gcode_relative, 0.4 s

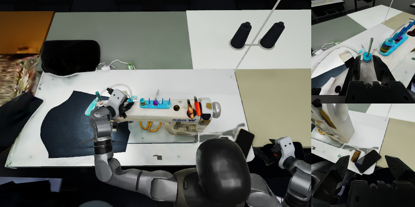R 162 -278 184, 72 32 -61, 37 -93 -5, 82. L 336 268 239, 66 -55 -51, -63 -77 1, 27. Camera -24 157 937, 45 0 -90, 0 -100 0

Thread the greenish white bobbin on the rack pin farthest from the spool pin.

T2 G91 G1 X-33.4 Y8.7 Z21.2 A-0.8 B1.9 C-1.1 S27.6
